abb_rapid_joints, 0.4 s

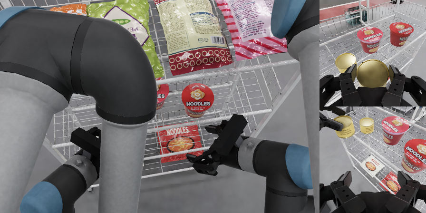R joints -193 -8 142 -254 -52 -48, 384 -46 -160, 51 51 -69, 71 -71 1, 85. L joints -201 -4 130 -272 -106 11, 436 149 -156, 63 -54 -55, -65 -76 0, 59. Camera 129 101 594, 44 -8 -89, -17 -99 0
T_ROB_R: MoveAbsJ [-193.0,-7.6,142.2,-253.6,-52.4,-48.0], vmax, fine, tool0;
T_ROB_R: g_MoveTo 84.6;
T_ROB_L: MoveAbsJ [-201.3,-3.7,130.2,-271.7,-105.7,10.5], vmax, fine, tool0;
T_ROB_L: g_MoveTo 58.5;

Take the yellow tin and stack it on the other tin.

T_ROB_R: MoveAbsJ [-192.8,-7.5,142.5,-253.8,-52.7,-47.9], vmax, fine, tool0;
T_ROB_R: g_MoveTo 85.0;
T_ROB_L: MoveAbsJ [-203.3,-3.8,130.0,-272.3,-100.7,7.1], vmax, fine, tool0;
T_ROB_L: g_MoveTo 18.8;
